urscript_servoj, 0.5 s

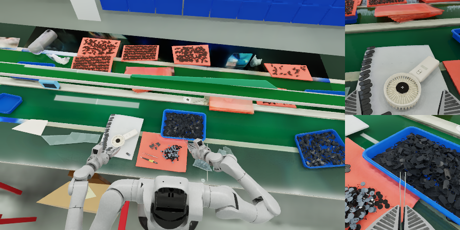R joints -91 -60 0 -149 76 -59 -25, 387 -106 87, 53 40 -75, 60 -80 -1, 5. L joints 138 20 -54 -145 -41 37 -23, 322 420 135, 78 -12 -62, -16 -99 0, 119. Camera -132 5 1424, 49 2 -87, 8 -100 3
servoj([-1.5889, -1.0463, 0.0043, -2.6019, 1.3214, -1.0249, -0.4415]) # right
rq_move(245) # right
servoj([2.4155, 0.3554, -0.9417, -2.5314, -0.7239, 0.6504, -0.4049]) # left
rq_move(3) # left

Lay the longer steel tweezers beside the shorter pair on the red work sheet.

servoj([-1.3300, -1.0463, -0.2574, -2.5998, 1.3070, -1.0666, -0.4324]) # right
rq_move(255) # right
rq_move(0) # left
